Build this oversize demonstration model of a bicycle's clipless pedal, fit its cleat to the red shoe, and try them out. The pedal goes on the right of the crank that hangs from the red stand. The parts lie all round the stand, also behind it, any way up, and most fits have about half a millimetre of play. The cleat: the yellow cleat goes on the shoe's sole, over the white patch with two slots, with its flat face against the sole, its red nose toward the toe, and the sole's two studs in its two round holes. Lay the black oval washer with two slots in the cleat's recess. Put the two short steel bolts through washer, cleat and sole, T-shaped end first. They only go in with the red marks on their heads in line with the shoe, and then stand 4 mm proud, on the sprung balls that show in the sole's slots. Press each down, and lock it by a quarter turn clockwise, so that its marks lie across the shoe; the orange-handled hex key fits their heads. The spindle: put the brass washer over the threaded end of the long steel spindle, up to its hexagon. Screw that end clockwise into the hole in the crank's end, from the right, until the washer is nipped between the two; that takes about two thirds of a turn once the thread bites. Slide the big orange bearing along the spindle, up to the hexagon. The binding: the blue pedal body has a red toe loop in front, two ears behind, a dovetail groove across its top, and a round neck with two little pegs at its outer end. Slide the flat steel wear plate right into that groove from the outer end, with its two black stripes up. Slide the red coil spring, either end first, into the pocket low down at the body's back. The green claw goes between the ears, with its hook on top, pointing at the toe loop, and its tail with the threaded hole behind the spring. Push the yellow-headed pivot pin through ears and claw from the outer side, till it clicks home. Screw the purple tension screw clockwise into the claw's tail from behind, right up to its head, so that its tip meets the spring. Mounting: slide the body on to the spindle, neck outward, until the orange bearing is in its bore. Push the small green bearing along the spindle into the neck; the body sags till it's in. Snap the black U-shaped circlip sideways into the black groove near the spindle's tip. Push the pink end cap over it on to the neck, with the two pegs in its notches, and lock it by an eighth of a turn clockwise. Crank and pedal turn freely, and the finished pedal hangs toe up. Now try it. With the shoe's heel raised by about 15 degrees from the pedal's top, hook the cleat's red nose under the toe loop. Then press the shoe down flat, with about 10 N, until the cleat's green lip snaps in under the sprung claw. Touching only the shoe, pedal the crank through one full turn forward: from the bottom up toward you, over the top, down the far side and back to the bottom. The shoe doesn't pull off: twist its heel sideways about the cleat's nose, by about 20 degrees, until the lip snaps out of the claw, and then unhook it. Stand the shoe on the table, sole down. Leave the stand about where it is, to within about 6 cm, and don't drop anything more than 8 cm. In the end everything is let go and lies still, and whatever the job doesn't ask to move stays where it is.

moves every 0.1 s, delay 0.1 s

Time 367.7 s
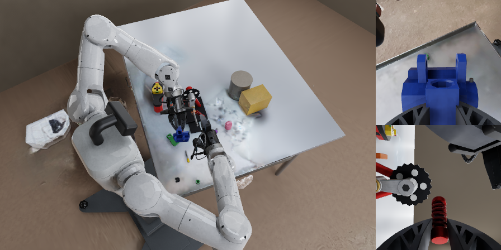C560 R512741402470503595490400500015e528699271 L487751387517575436402520498025e411657442

R492489494504495493490 L495499502494493500490
R492488494504495493490 L495499502494493500490
R492489494504496493490 L496499503494493500490
R496491497503498495490 L498500502496496500490
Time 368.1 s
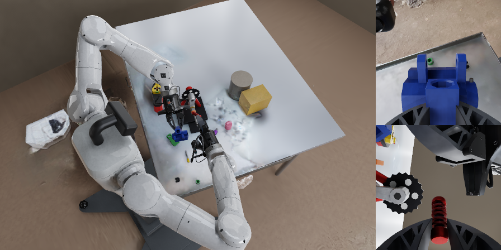C560 R508737399463501593480402494015e527698269 L485750387523569432403519487025e405660444

R496492498502498495490 L497499502496496500490
R493490497503497493490 L496498503494494500490
R492488496504496493490 L495498503494493500490
R492487496504496493490 L496498503494493499490
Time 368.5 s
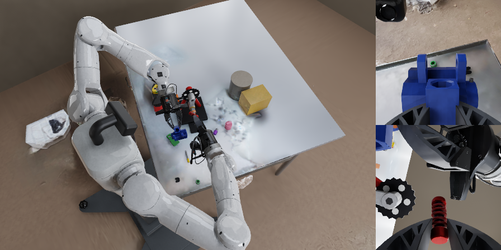C560 R505735398460501591474404490015e526697268 L484750388527565429404518479025e401662446

R496491498503497495490 L497499502496496499490
R495490499503497495490 L497498503496495499490
R493489499503496493490 L496497503495494499490
R490487498504496492490 L495498504494493499490
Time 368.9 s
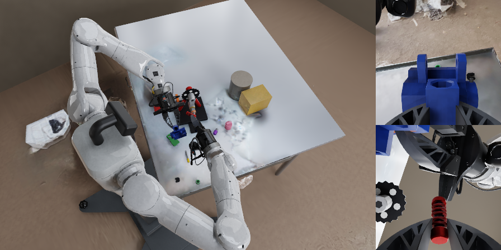C560 R502732396454501589466407484015e526696267 L482749390535559427406517470025e394666447

R491487498504496493490 L495498504494492499490
R491487499504495493490 L494497505493492499490
R490488500504495491490 L494496505493492498490
R489488500504495491490 L495496505494492498490
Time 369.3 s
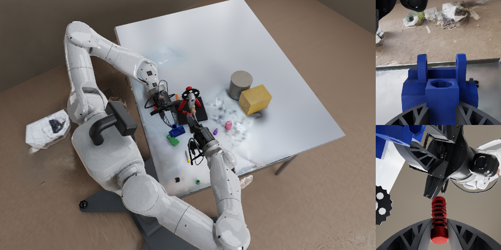C560 R497728395448502586458413477015e526695267 L480749391543552427411515458025e385671448

R490489500503495493490 L496497504495493498490e480510498
R490490501503495492490 L495496505494493498490
R488490501503495490490 L494495505493492498490
R487489501503494490490 L494495506493491497490
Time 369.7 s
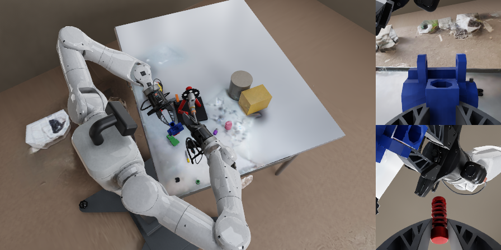C560 R493725395443505582450419470015e526694267 L477748394552545428416513447025e375676447

R491492501502496493490 L496495504495494497490
R491493501502496492490 L497493505495493496490
R489493501503494489490 L494494507494491496490
R488492502503493489490 L495492507494490495490
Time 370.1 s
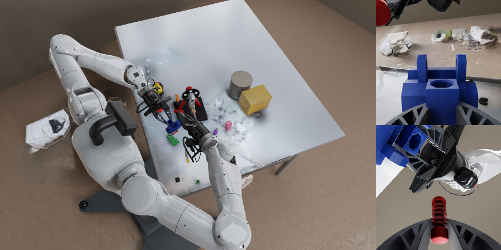C560 R488722395438510578442427464015e526692269 L475747396562536431423510437025e366682444

R487493502502493488490 L493495509495490497490
R487494502503493487490 L490496508494490497490
R490494502502495490490 L492498506496492498490
R491496501502494490490e502487508 L494500504497495499490
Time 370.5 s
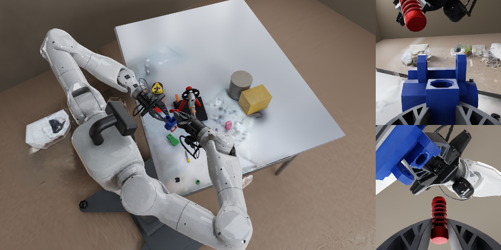C560 R483721395433519572435438456015e527689272 L472744399574526438434509425025e365673441

R490497501502493487490 L496498503497496498490
R492498502502495489490 L497499503498497499490
R492498502502495489490
R491499501502494488490
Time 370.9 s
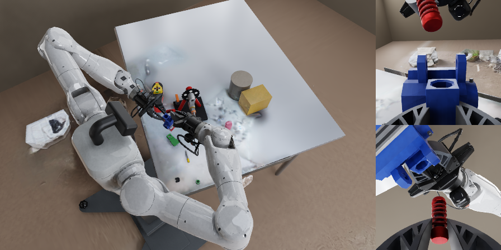C560 R479721396431528567430450449015e528684275 L471744400577523441438507422025e365671440

R493498501501494489490
R494500501501495489490
R495500502502494488490
R495500501502494489490
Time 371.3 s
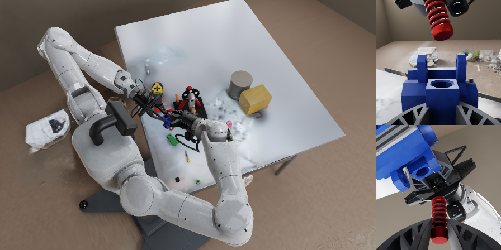C560 R476721395431538561428462442015e528681278 L471744400577523441438507422025e365670440

R496499502501495490490
R496500502501496490490
R496499502502496490490
R497499501501496492490
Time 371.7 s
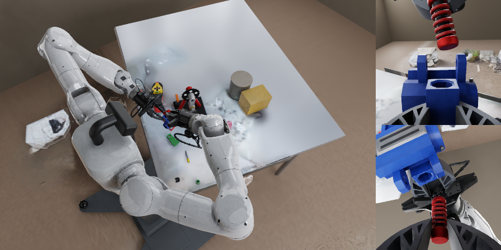C560 R474722396433547557427473437015e528677281 L471744400577523441438507422025e365670439

R498500501501496491490
R499501501501496490490
R498500502502495490490
R498499502502496492490
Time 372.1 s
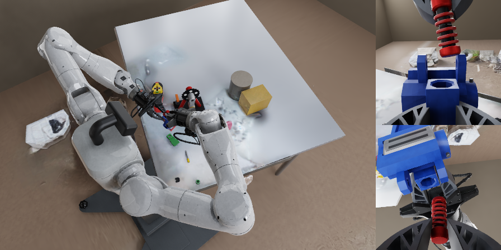C560 R473724396436555554429483432015e528674283 L471744400577523441438507422025e365670439

R499499502501496492490
R500501502501496490490
R500501502502495489490
R500500502501496493490e496487506
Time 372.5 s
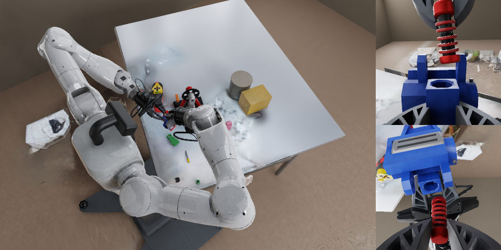C560 R473724396439561551431492428015e528671286 L471744400577523441438507422025e365670439

R500499502501497493490e495487506
R501501502501496490490
R500501501501495489490
R499500501501496492490
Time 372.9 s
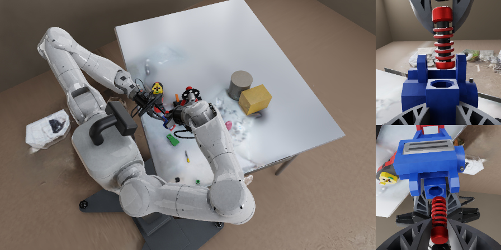C560 R473726396445569548436502423015e526667289 L471744400577523441438507422025e365670439

R499500502502497494490
R500499501501498496490
R500498501
R500498501
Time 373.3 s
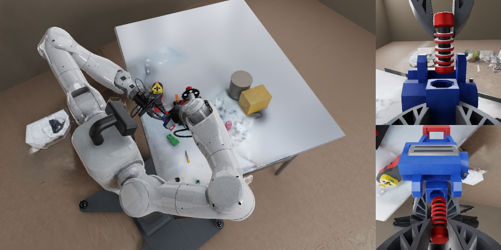C560 R472726396448572546439507421015e525664290 L471744400577523441438507422025e365670439

R500498502
R500498502
R501498501
R501497501
R501497501
R501497502
R501498502
R501498501
R501498501
R501498501
R501498501
R501498502
R501498501
R501498501
R501498501
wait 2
R500500501
R499502501
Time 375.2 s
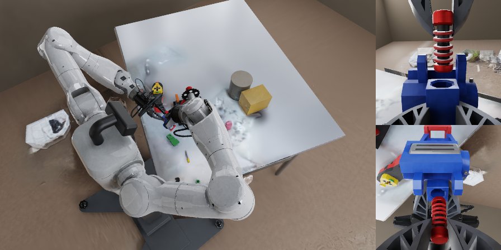C560 R472726396449572546439508421015e525664291 L471744400577523441438507422025e365670439

R499503502
R499504501
R499504501
R499504501
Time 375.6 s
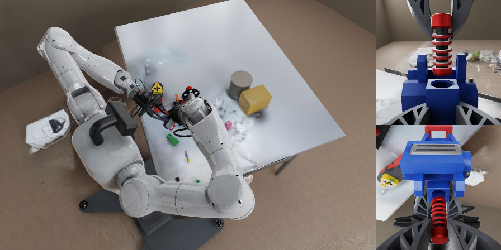C560 R472727397449572547439508421015e525664291 L471744400577523441438507422025e365670439

R499504501
R499504501
R499504501
R499504501
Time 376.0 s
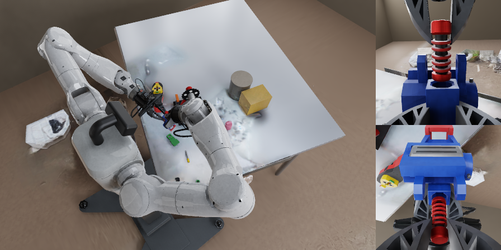C560 R472728397449572547439508421015e525665292 L471744400577523441438507422025e365670439

R499504500
R499504500
R499504500
R498504500
